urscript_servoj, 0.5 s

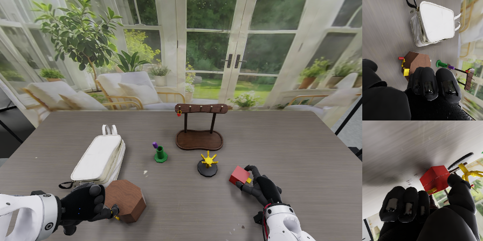R joints -104 -75 86 -82 -46 -2 -14, 459 -248 27, 55 67 -50, -78 63 0, 59, tips -37 -114 210, -22 -185 206, -10 -118 108, 4 -115 107, 15 -113 96. L joints 87 -6 -48 -128 93 -19 -12, 324 257 125, 17 42 -89, 56 -79 -26, 84, tips -57 107 198, -37 208 195, -8 128 111, 4 125 96, 20 119 86. Camera 167 -8 616, 73 1 -68, 2 -100 0
servoj([-1.8191, -1.3042, 1.5061, -1.4313, -0.7944, -0.0366, -0.2466]) # right
rq_move(101) # right
set_thumb([-0.037, -0.114, 0.210]) # right
set_index([-0.022, -0.185, 0.206]) # right
set_middle([-0.010, -0.118, 0.108]) # right
set_ring([0.004, -0.115, 0.107]) # right
set_little([0.015, -0.113, 0.096]) # right
servoj([1.5142, -0.1007, -0.8314, -2.2418, 1.6211, -0.3332, -0.2073]) # left
rq_move(24) # left
set_thumb([-0.057, 0.107, 0.198]) # left
set_index([-0.037, 0.208, 0.195]) # left
set_middle([-0.008, 0.128, 0.111]) # left
set_ring([0.004, 0.125, 0.096]) # left
set_little([0.020, 0.119, 0.086]) # left

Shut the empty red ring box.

servoj([-1.8464, -1.2905, 1.5218, -1.4749, -0.7805, -0.0280, -0.2192]) # right
rq_move(60) # right
set_thumb([-0.044, -0.108, 0.209]) # right
set_index([-0.031, -0.196, 0.207]) # right
servoj([1.5029, -0.0958, -0.8382, -2.2277, 1.6213, -0.3484, -0.1598]) # left
rq_move(20) # left
set_thumb([-0.056, 0.107, 0.198]) # left
